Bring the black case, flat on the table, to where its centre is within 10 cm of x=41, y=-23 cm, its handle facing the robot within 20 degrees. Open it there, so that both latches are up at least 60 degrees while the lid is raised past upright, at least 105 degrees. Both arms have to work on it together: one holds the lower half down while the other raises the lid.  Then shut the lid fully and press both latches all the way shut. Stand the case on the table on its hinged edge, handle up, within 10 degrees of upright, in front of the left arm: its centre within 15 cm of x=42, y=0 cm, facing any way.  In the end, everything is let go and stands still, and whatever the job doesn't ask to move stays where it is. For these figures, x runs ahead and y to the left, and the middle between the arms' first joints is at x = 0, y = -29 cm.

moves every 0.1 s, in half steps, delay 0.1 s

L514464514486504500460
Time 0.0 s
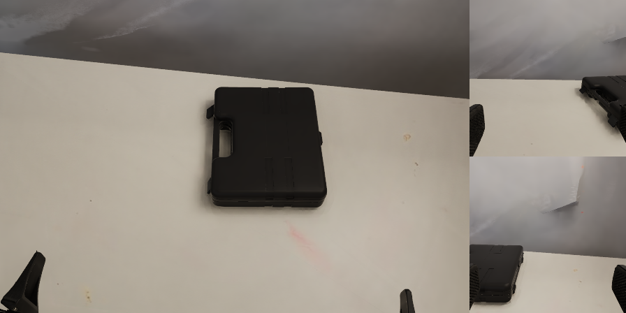C555 R564626288500499600600502500100 L426629305523505597597495477100

L526426529470508498460
L540400552461508497460
L550396567459510495468
L558414582459508497481
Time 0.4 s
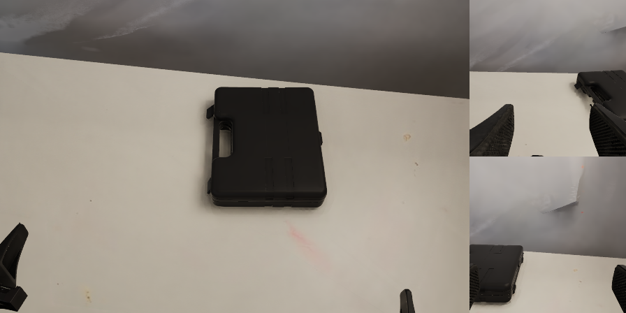C555 R564626288500499600600502500100 L429617310526520595597492475049

L563426591461506497493
L558448586468502498500
L552462580474500501500
L547472573476500501500
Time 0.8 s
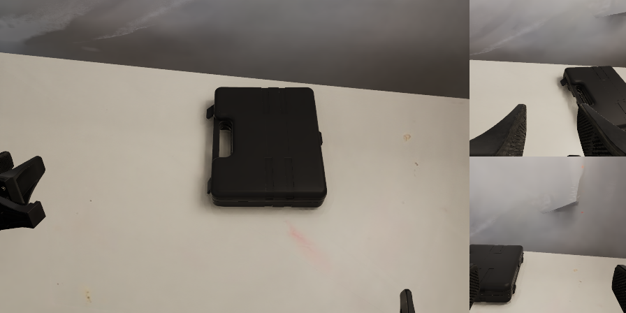C555 R564626288500499600600502500100 L439605324529538588596485475036

L532484549484500502500
L536488548486500500500
L545494555484500500500
L552488568482500500500
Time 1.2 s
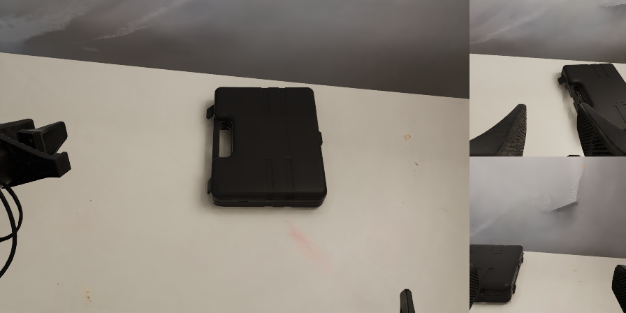C555 R564626288500499600600502500100 L444602334528546584596483477036

L538494550488500501500
L538502550488500501500
L545504553486498502500
L554506566484498502500
